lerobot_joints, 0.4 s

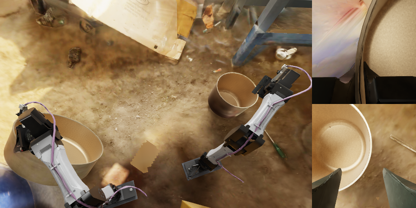R joints -59 103 109 -57 -2 -2, 230 -639 329, 36 -52 -77, -83 -56 -1, 66. L joints 20 88 97 -45 -53 39, 284 522 440, 18 92 -35, 27 -39 -88, 8. Camera 15 24 1114, 39 -12 -91, -30 -95 0
{"right_j1.pos": -59.4, "right_j2.pos": 102.7, "right_j3.pos": 108.9, "right_j4.pos": -56.9, "right_j5.pos": -2.3, "right_j6.pos": -2.4, "right_grip.pos": 76, "left_j1.pos": 19.8, "left_j2.pos": 87.8, "left_j3.pos": 96.5, "left_j4.pos": -44.8, "left_j5.pos": -53.3, "left_j6.pos": 39.3, "left_grip.pos": 9}

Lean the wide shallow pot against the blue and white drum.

{"right_j1.pos": -59.4, "right_j2.pos": 102.7, "right_j3.pos": 108.9, "right_j4.pos": -56.8, "right_j5.pos": -2.3, "right_j6.pos": -2.4, "right_grip.pos": 76, "left_j1.pos": 20.9, "left_j2.pos": 87.5, "left_j3.pos": 95.3, "left_j4.pos": -43.6, "left_j5.pos": -52.3, "left_j6.pos": 38.6, "left_grip.pos": 0}
